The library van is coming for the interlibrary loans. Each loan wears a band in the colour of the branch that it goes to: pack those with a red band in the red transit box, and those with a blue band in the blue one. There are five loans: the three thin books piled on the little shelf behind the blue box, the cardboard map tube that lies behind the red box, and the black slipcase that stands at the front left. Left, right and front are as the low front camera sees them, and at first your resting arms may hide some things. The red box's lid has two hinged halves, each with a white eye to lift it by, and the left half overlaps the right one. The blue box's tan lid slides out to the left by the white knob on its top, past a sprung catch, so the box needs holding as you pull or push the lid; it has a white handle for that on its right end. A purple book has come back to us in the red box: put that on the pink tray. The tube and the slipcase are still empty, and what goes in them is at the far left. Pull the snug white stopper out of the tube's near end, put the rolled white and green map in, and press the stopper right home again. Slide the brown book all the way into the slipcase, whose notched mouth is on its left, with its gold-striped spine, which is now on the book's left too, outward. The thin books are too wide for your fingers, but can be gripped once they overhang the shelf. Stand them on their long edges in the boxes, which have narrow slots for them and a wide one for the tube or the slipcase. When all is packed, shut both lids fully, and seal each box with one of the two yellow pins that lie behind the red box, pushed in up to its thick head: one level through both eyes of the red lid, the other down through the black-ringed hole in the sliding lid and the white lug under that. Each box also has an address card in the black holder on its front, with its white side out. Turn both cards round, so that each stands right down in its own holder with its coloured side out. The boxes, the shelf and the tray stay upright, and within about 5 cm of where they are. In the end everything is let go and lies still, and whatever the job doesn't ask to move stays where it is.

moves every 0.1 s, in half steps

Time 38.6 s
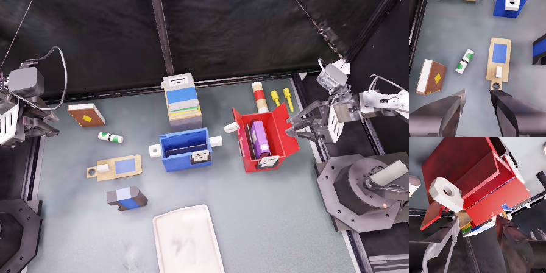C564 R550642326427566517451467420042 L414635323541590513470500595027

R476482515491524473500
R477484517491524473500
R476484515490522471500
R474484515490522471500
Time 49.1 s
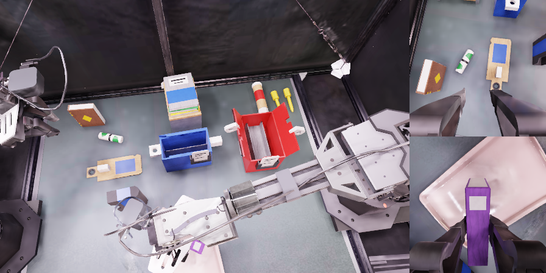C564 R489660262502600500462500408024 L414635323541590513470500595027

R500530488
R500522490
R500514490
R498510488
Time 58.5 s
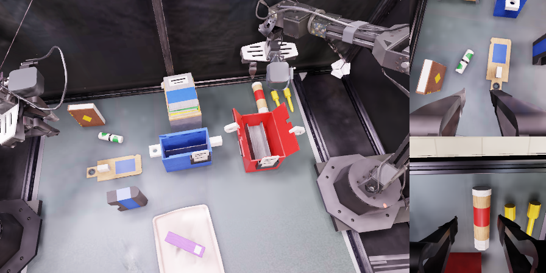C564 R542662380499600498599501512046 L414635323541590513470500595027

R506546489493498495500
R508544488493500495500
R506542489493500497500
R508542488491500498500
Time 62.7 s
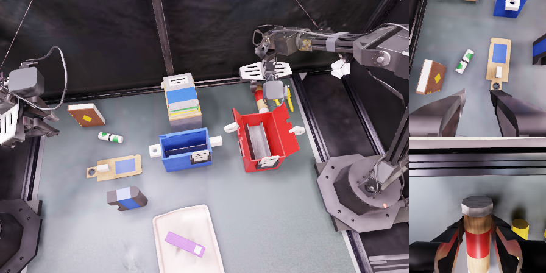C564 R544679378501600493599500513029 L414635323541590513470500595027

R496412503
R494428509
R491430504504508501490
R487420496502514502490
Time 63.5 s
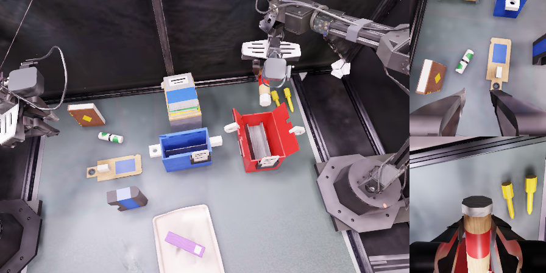C564 R542655375501600491600499494029 L414635323541590513470500595027

R468406472501526504490
R461410467497530507490
R466426472497524507490
R457434468496526511490
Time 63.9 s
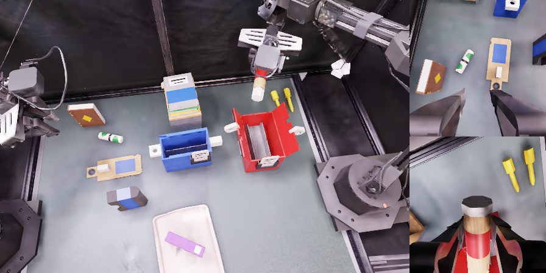C564 R538643369498599488597499476029 L414635323541590513470500595027

R449438461494530513490
R438442453493534516490
R433450450491534518490
R429462449490532520490
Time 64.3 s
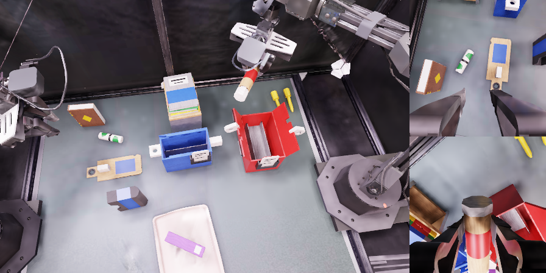C564 R529637362488598483589503454029 L414635323541590513470500595027

R429468449488532523490
R427476449488532523490
R426484447486532523490
R428488443486532523490
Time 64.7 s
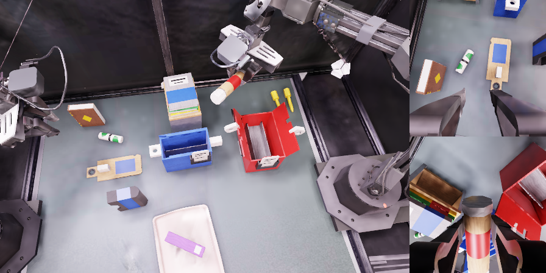C564 R518636354473594479576507435029 L414635323541590513470500595027

R428488443486534523490
R435488448488530521490 L529488500501502494517
R440486455490526520490 L555474501502506487517
R449486461491522518490 L570468502503508483510
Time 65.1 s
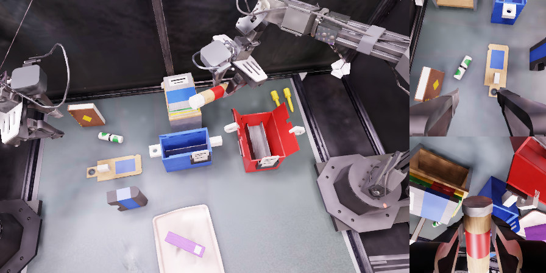C564 R508636346460589478561508421029 L419633323544589512471501596043

R449486461491522518490 L578462503504508481500
R447486460491524518490 L580460504506508480500
R449486461491522516490 L578460503505508483500
R449486461491522518490 L578462503505508483500
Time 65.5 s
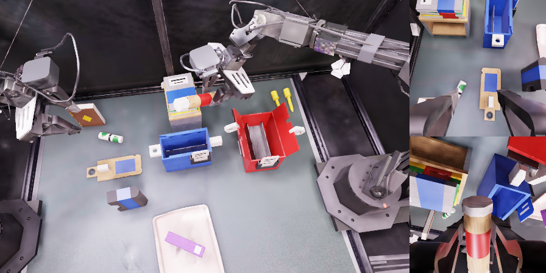C564 R500637340450584480548507412029 L431628324554583512476501597044

R447486461491522518490 L580458502504508481500
R452484463491522518490 L576460503505508483500
R451484461491522518490 L578458503505508483500
R451484461491524518490 L578458503504508481500
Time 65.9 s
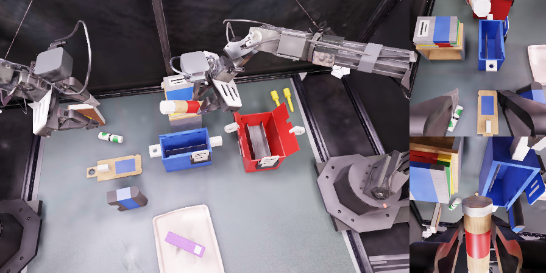C564 R493637335441579483534504406029 L444622324562578511481502598044

R452484463491522516490 L574460502504506481500
R466482472494512513490 L551472500504504487500
R471482477496510511490 L543474500504504489500
R474484481496512511490 L541474500504504491500
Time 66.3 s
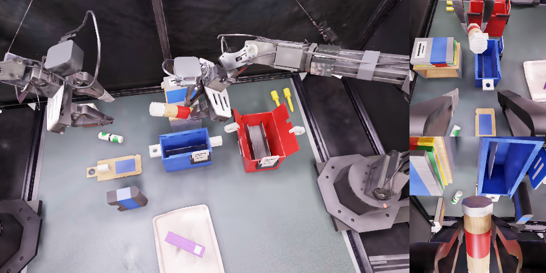C564 R487637331436575485524502403029 L452618324568573510483502598044

R474484481496510511490 L539474500504506491500
R476484480498508511490 L535476499504504491500
R480484484498508509490 L531480500504504491500
R483484485498506509490 L527480501505504493500
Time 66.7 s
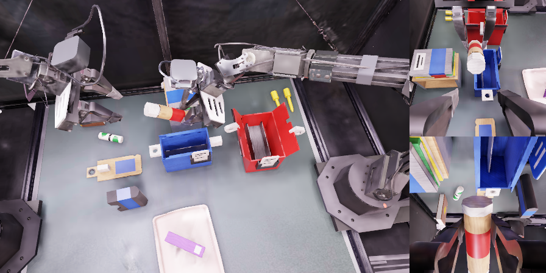C564 R485637329433573488519500402029 L457616325571570510484502599044

R483482485498504509490 L524482499503504493500
R485484485497504507490 L522482500503504493500
R483484485499504506490 L522482500503504493500
R485486485499504506490 L520484498503502495500
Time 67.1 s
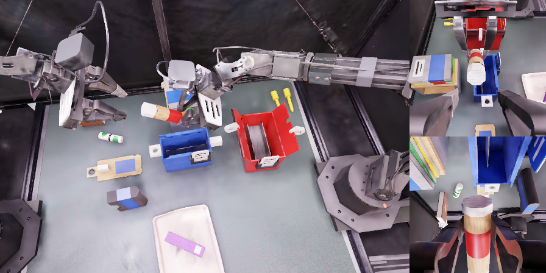C564 R483637328431571488515499401029 L459615325572569509486502599044

R490486490 L516486497
R492486491 L512488498
R493486493 L508490498
R493484493 L506490499
R493486493 L506488499
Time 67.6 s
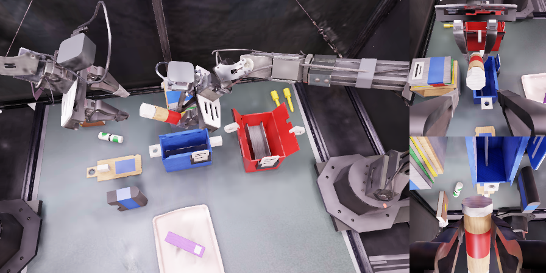C564 R482637327430571489515499401029 L460614325572568509486501599044

R495486493 L506490499
R496486499 L504490499
R498490498 L504494499
R498494500
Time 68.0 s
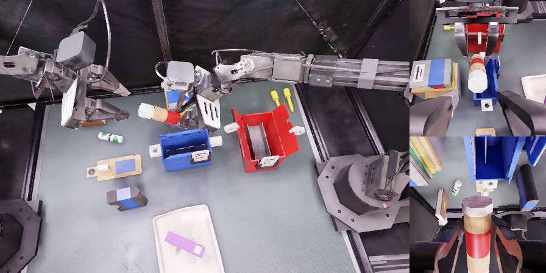C564 R482636326430570489515499401029 L461613325573568510486500599044

R498496500
hold
R498496500
hold
R498496502
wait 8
L511514502500500498500
L519524502
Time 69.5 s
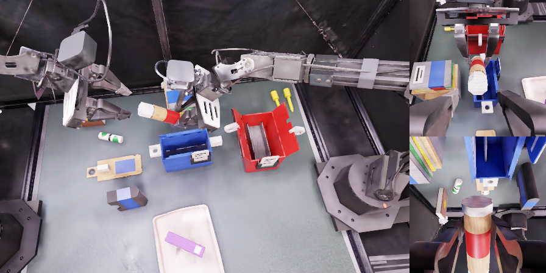C564 R482635327429570489515499401029 L462613325574567510486500599044

L521532502499502496500
L512528500
L508528500
L510526498
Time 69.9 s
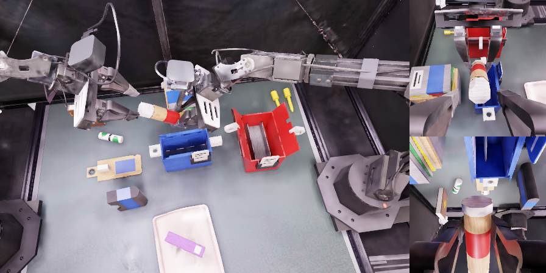C564 R482635327429570489515499401029 L466616326575565510486500599044

L510526498
L510524498
L510524498
L510524498
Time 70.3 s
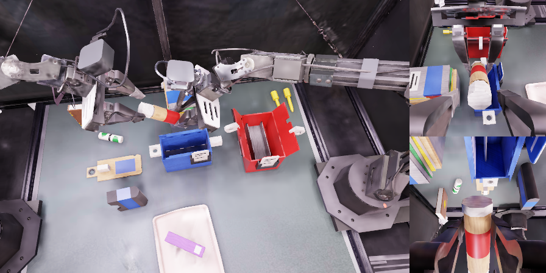C564 R482635326429570489515499401029 L468618326575565510486501599044

L507522496
L502516498
L499512496
L497512496
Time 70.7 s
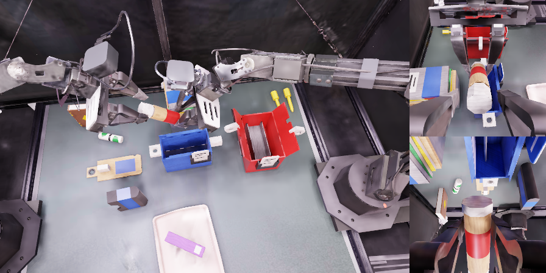C564 R482635326429570489515499401029 L469619326575565510487501599044

L497512496
L496512499
L496510499
L496506499
L498504498
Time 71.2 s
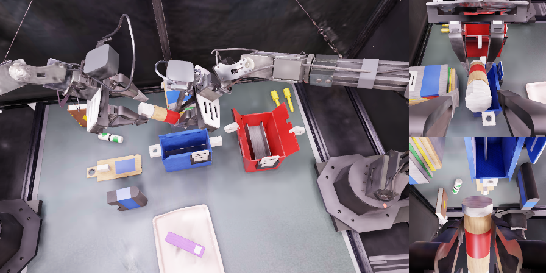C564 R482635326429570489515499401029 L469621326575566509487501599044

hold
hold
hold
hold
L500498500502498500473
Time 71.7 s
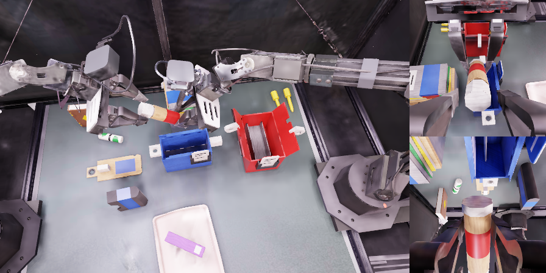C564 R482635326429570489515499401029 L469621326575566509487501599044

L500500500500498500473
L500498500500500500484
L500498498500500500490
L500498500500500500490
L500498500500500500490
L496492499
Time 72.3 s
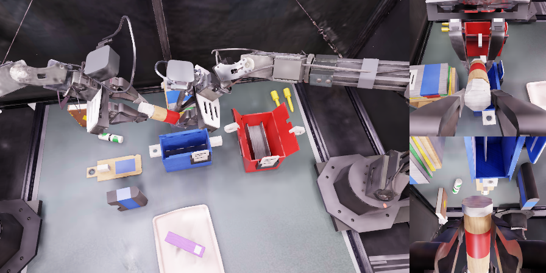C564 R482635326429570489515499401029 L469621326575566510487501599028

L489488498
L484482499
R501502504 L482478500
R503504505 L465466497
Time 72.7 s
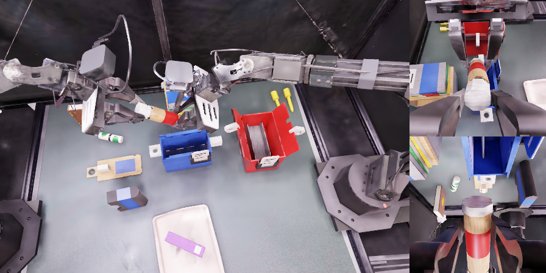C564 R481634325429569488516499401029 L467619324574566509488501599028

R505506507 L447450498
R505506507 L434460509499494506490
R502506502 L432486518495490517490
R501506496 L445522529491486528490
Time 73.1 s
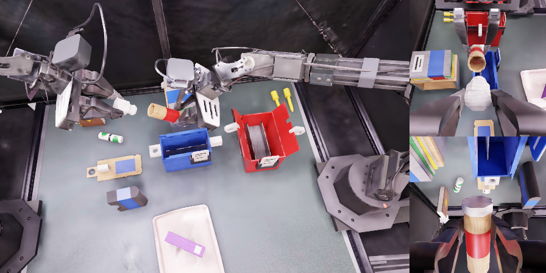C564 R482635327429570490515500401029 L456616325569572509484503599028

R501504496 L457540539492484532490
R501504496 L478532531494490522490
R501504496 L478538535494490524490
R499502496 L474550542492486530490
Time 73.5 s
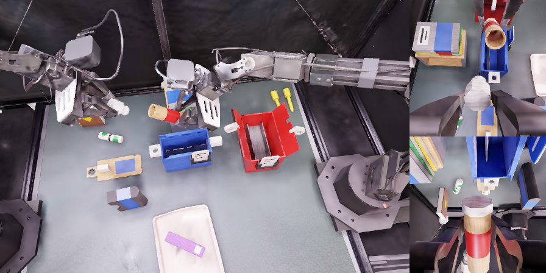C564 R482635327429570489515500401029 L451623329555583509476505597028

R499500496 L480536534494488522490
R497500496 L478538535494488524490
R499500496 L475550540491486528490
R499502496 L482536532494490522490
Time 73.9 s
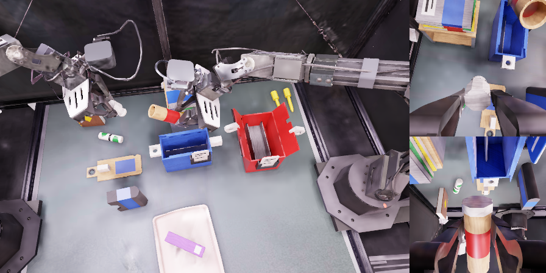C564 R482635327429570489515500401029 L447631333542590508468507595028

L479538537494488524490
L473548540491486528490
L480536533494490522490
L476538535494488524490
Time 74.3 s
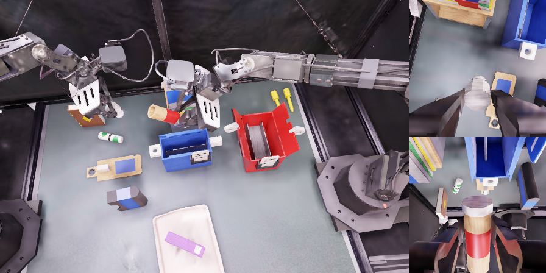C564 R482635327429570489515500401029 L442640338526597504460506592028

L474548542493486528490
L480536533494490522490
L478538535494490524490
L473546540493486528490
